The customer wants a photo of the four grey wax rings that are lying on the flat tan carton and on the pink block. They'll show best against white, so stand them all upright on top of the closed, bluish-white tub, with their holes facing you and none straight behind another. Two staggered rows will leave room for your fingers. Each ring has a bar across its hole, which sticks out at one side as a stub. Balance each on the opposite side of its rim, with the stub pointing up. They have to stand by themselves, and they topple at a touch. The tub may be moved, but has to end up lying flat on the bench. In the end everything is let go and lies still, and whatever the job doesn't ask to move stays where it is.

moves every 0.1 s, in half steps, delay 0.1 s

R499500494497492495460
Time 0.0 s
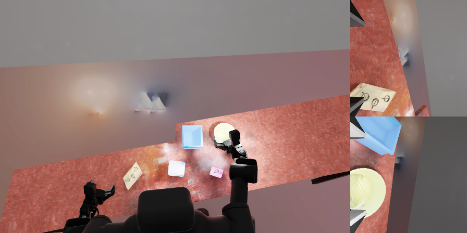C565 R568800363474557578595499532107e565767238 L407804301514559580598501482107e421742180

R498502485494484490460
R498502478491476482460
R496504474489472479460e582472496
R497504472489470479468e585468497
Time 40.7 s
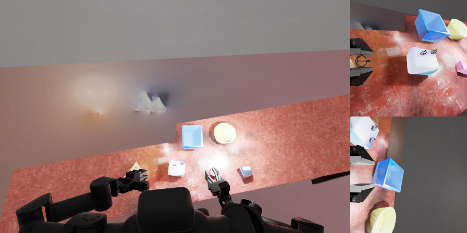C565 R545796313468531589594500534033e617725231 L461809312548575546505550414022e371727248

L566490497509474473500e530558479
L568496496506474472500
L567500498508474474500
L567502501508474474500
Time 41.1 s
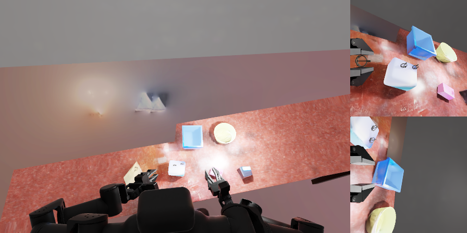C565 R545796313468531589594500534033e617725231 L475806312550561561532553421022e377738245

L567506498508474474500
L562508502508474474500
L561510500508476474500
L553514502508474474500e567554461
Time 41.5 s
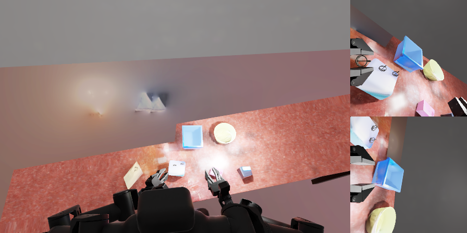C565 R545796313468531589594500534033e617725231 L488807314548546575556549434022e389751241

L549514503508474474500e571550459
L540518504508474474500
L536518506509474476500
L531520504509472476500
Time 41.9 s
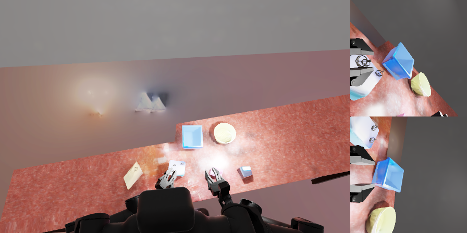C565 R545796313468531589594500534033e617725231 L497808315541533585574542448022e401760235

L528518504508474474500
L521520503506474475500
L515518505509474476500
L508512502504486488500
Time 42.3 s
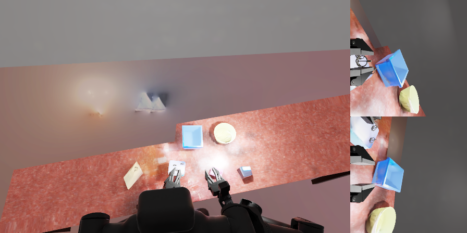C565 R545796313468531589594500534033e617725231 L503811317527519595591527469022e417766232

L504514502504484488500
L504510507509478480500
L510512501503486486500
L502512503503486486500
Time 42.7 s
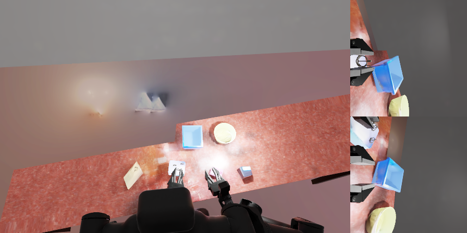C565 R545796313468531589594500534033e617725231 L505813317516512598597516482022e428769231

L499510506507480481500
L503512505506484487500
L501510506504488488500
L500510507504486488500e545500531
